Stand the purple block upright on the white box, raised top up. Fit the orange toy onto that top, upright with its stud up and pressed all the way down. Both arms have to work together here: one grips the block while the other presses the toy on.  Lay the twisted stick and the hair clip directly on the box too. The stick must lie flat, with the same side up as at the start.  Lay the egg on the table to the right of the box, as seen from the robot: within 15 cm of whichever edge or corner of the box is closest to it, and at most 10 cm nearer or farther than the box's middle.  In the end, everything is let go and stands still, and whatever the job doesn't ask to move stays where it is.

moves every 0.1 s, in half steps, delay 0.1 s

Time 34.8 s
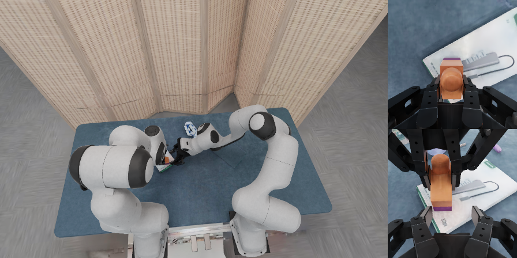C558 R461787375425566494491498600060e580685362 L451782370501600501487499599028e443631299

R578440486494506501500 L495496506498498498538
R592440490494514501500 L495496506498498498538
R602444491492520499500 L493492507500498498530
R594456488492520499500e586448443 L493486513502498498518
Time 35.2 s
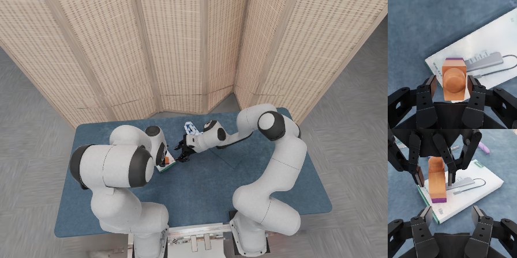C558 R470780379424565499496498600060e588680358 L451783369501600499488501599054e443631299

R594464488494522499500 L490468519504496496506
R592468488496522498500 L490452519504496496500
R586470487496520500500 L490442521504496496500
R587466491496520500500 L490428523504498496500
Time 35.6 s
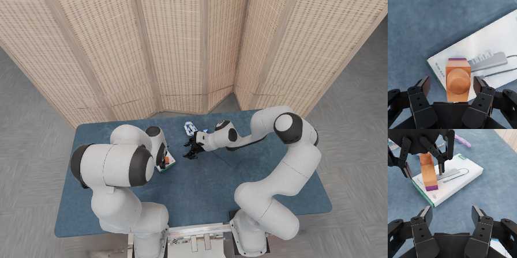C558 R484775382425566509511499599060e600674350 L452784368501600498488502599066e443631300

R591466494498520500500 L490418523506498497500
R585466495498520500500 L490414523508498497500
R587464497498520500500 L488406523508498497500
R587464499498522500500 L484402520508496497500
